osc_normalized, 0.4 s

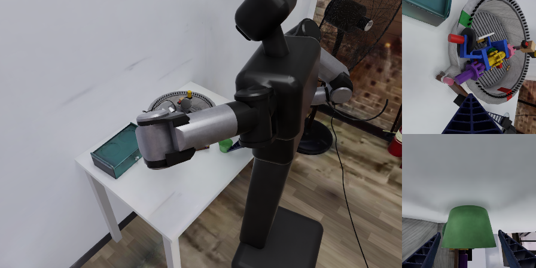R 172 -70 36, 52 47 -71, -69 72 -3, 80. L 335 76 182, 37 -54 -76, 3 -81 59, 0. Camera -151 858 1044, 31 -65 -70, -90 -44 1

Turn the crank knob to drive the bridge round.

[-0.082, -0.120, 0.232, 0.023, 0.013, 0.086, -0.56, 0.000, 0.000, 0.000, 0.000, 0.000, 0.000, 1.00]
